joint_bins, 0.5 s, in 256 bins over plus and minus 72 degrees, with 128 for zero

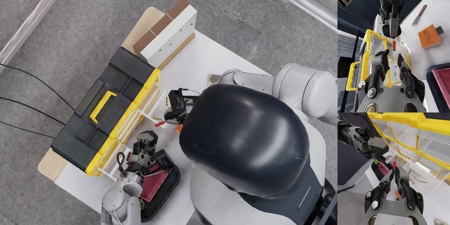R joints -119 -68 80 -135 -59 -20 38, 266 -41 262, 52 74 -43, 67 -67 -33, 4. L joints 65 -32 -31 -115 110 -16 19, 281 30 264, 17 -92 -36, -67 17 -73, 21. Camera 163 116 1601, 8 -13 -99, -85 -53 0

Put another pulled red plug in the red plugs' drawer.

128 128 128 128 128 128 128 0 125 112 133 136 133 125 122 44
